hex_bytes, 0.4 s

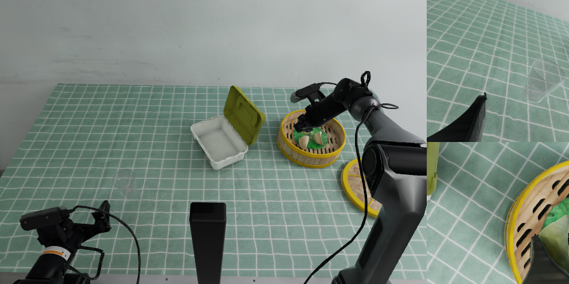R 280 615 595, -23 90 36, 84 0 54, 25. L -306 609 304, -2 39 92, 97 -22 11, 100. Camera 739, 0 76 65, 100 -1 0

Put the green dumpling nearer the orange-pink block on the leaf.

7C6C6A99980E8AA665FFF800800800800800800000
